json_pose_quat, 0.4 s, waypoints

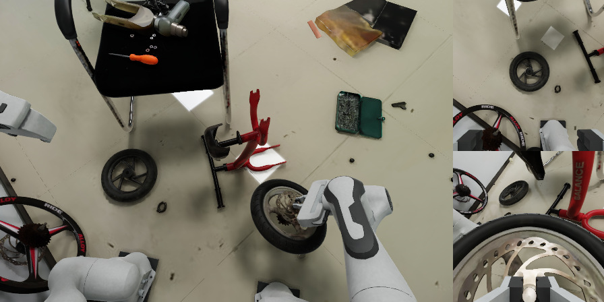R 354 -286 288, -4 72 -70, 83 -36 -42, 10. L 321 475 616, 0 0 -100, 0 -100 0, 78. Camera 150 -68 1166, 37 7 -92, 19 -98 0
{"right": {"position": [0.354, -0.286, 0.288], "rotation": [0.352, -0.809, -0.441, -0.166], "gripper": 0.010}, "left": {"position": [0.321, 0.475, 0.616], "rotation": [0.000, 1.000, 0.001, -0.002], "gripper": 0.078}}

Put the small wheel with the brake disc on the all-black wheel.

{"right": {"position": [0.312, -0.114, 0.298], "rotation": [0.346, -0.831, -0.394, -0.188], "gripper": 0.000}}
